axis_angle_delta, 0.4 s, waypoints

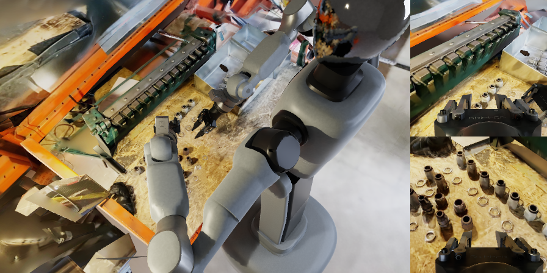R 383 106 80, 30 56 -77, 87 -50 -2, 39. L 428 190 240, 57 -59 -58, -72 -69 0, 40. Camera -148 619 1277, 35 -38 -86, -74 -67 0

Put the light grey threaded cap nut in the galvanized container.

right position: -1.7 4.0 -2.1; rotation: -0.01 -0.18 0.98 7.5; gripper: 4.0
left gripper: 4.0
